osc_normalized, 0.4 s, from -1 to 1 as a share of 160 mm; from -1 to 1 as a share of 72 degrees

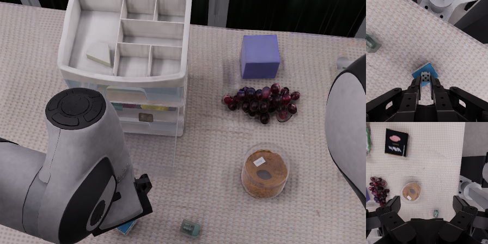R 336 -241 311, 1 1 -100, -100 1 -1, 85. L 299 102 55, -9 -5 -99, -50 86 0, 14. Camera 96 -33 826, 45 5 -89, 11 -99 0

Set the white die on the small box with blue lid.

[0.000, 0.000, 0.000, 0.000, 0.000, 0.000, -1.00, 0.001, 0.000, 0.002, 0.000, 0.000, 0.000, 0.11]
